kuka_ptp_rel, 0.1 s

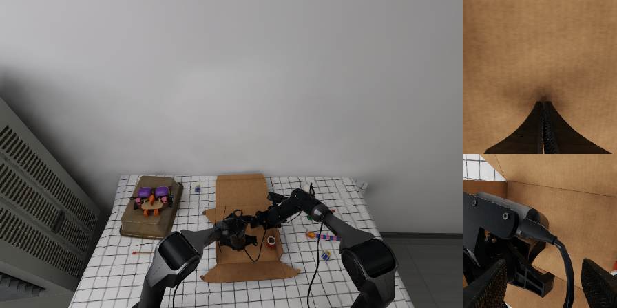R joints 20 103 -70 39 57 -13, 313 -60 130, -3 56 -83, 18 -81 -56, 59. L joints -44 116 -72 -6 44 -44, 269 17 15, 2 -8 -100, 6 -99 9, 0. Camera -67 48 936, 69 1 -73, 1 -100 0

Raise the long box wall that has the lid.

R: PTP_REL {A1 -2.03, A2 2.04, A3 -0.74, A4 4.08, A5 0.27, A6 -4.08}
R: GRIP(59.8)
L: PTP_REL {A1 -0.02, A2 -0.04, A3 0.07, A4 -0.04, A5 -0.04, A6 -0.11}
